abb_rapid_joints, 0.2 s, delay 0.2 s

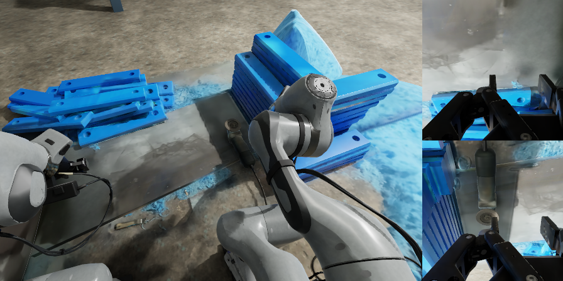R joints -10 -69 -18 -160 -8 116 -18, 290 -398 369, 43 3 -90, -3 100 1, 52. L joints -3 -64 -4 -163 -2 122 -4, 330 237 348, 40 0 -92, -1 100 -1, 51. Camera -129 -79 944, 59 -19 -78, -30 -95 0
T_ROB_R: MoveAbsJ [-9.8,-69.3,-17.7,-160.3,-8.1,115.5,-18.2], vmax, fine, tool0;
T_ROB_R: g_MoveTo 52.3;
T_ROB_L: MoveAbsJ [-3.0,-64.2,-3.8,-162.7,-2.2,121.8,-3.9], vmax, fine, tool0;
T_ROB_L: g_MoveTo 51.4;

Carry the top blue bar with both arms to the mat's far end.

T_ROB_R: MoveAbsJ [-13.1,-68.9,-24.8,-157.4,-13.2,110.5,-26.0], vmax, fine, tool0;
T_ROB_R: g_MoveTo 52.2;
T_ROB_L: MoveAbsJ [-7.1,-61.3,-11.4,-161.7,-7.1,120.7,-11.8], vmax, fine, tool0;
T_ROB_L: g_MoveTo 52.4;
